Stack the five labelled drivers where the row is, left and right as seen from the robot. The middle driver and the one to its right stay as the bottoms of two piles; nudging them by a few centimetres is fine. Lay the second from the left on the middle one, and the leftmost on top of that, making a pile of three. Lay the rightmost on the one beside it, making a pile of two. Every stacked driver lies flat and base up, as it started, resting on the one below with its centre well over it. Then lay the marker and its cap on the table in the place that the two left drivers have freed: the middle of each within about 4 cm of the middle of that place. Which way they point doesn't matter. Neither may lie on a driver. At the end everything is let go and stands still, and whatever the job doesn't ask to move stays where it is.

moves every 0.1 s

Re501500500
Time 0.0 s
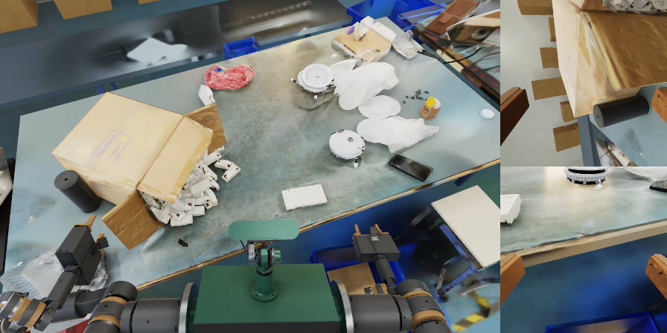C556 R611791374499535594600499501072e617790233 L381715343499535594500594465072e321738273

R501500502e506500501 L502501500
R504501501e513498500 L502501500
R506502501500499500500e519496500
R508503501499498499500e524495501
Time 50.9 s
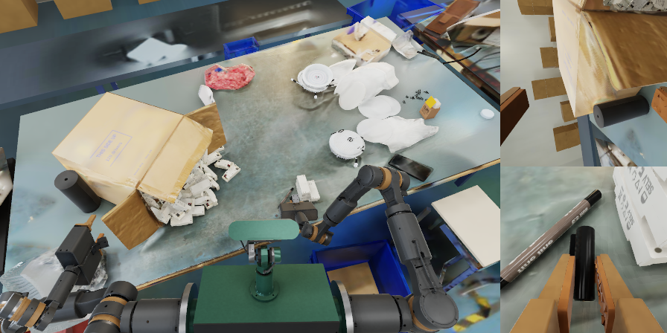C556 R541802408495566575600500507011e589692368 L381715343499535594500594465072e321738273

R500502501
R500503500
R500504500
R500504500
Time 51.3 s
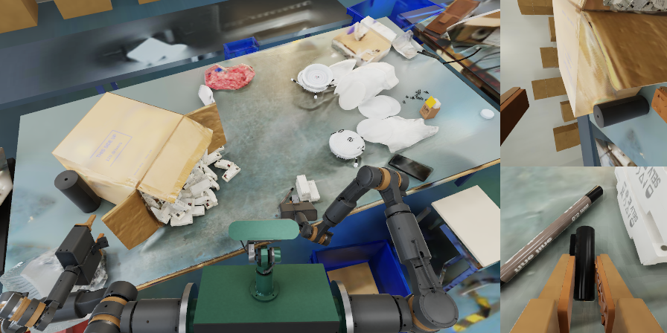C556 R541803408495566575600500507011e589693369 L381715343499535594500594465072e321738273

R500503500
R500503500
R500503500
hold
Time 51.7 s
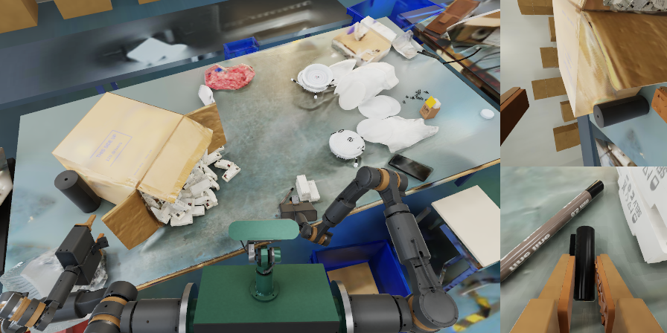C556 R541804408495566575600500507011e588694369 L381715343499535594500594465072e321738273

hold
hold
hold
R500500500500500500515
R500500500500500500515
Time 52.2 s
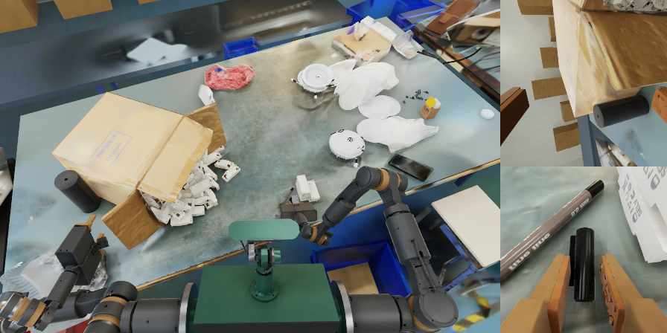C556 R541804408495566575600500507017e588694369 L381715343499535594500594465072e321738273

R500500500500500500508
hold
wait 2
R501490496
R501480492
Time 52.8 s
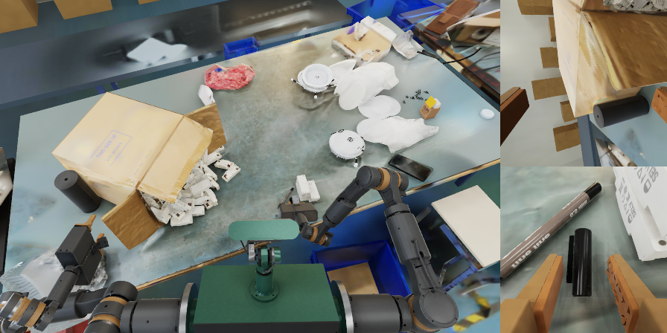C556 R542802407495566575600499507025e589691368 L381715343499535594500594465072e321738273

R502464488
R503451484
R502450486500500500540
R502452487500500500540
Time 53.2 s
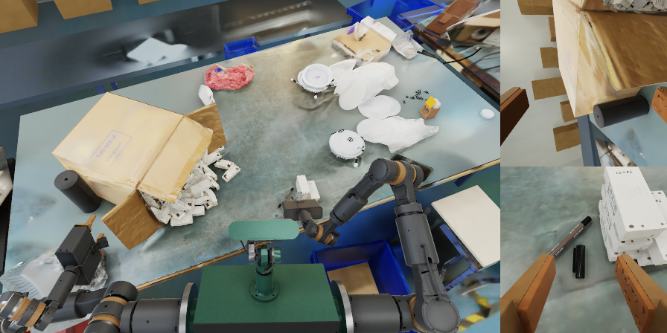C556 R543783401496566575600499506041e592676363 L381715343499535594500594465072e321738273

R501473494501500500534
R500493500501499500523
R501500500500500500511
hold
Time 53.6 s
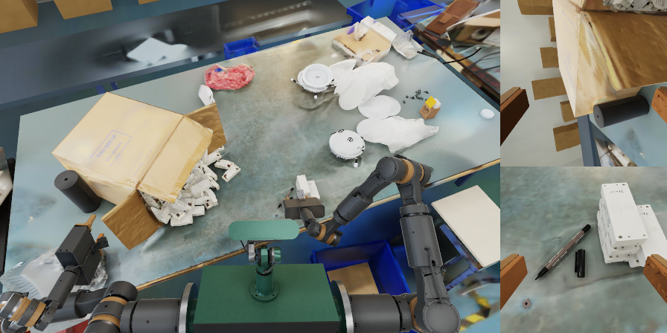C556 R543778399495565576600500507069e594670361 L381715343499535594500594465072e321738273

hold
hold
hold
hold
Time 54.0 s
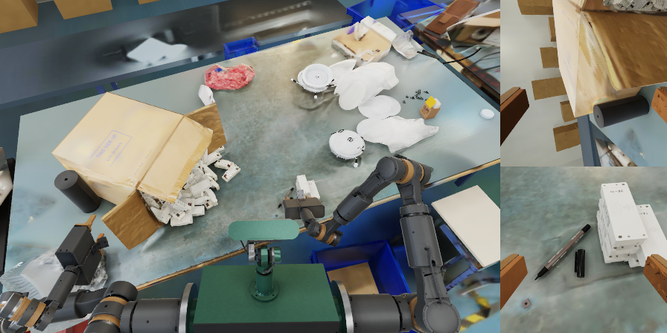C556 R543778399495565576600500507069e594670361 L381715343499535594500594465072e321738273

hold
hold
hold
hold
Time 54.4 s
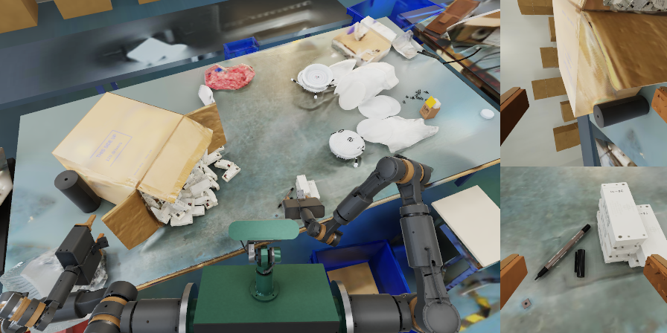C556 R543778399495565576600500507069e594670361 L381715343499535594500594465072e321738273

hold
hold
hold
hold
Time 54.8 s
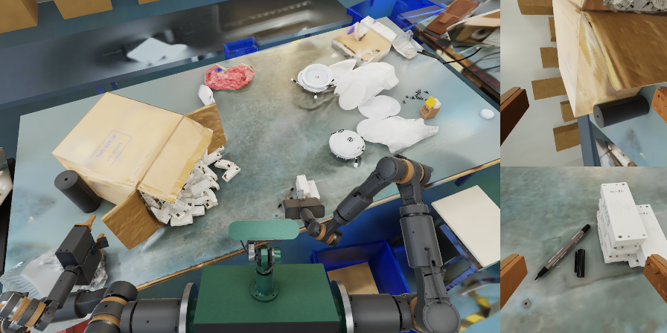C556 R543778399495565576600500507069e594670361 L381715343499535594500594465072e321738273

done
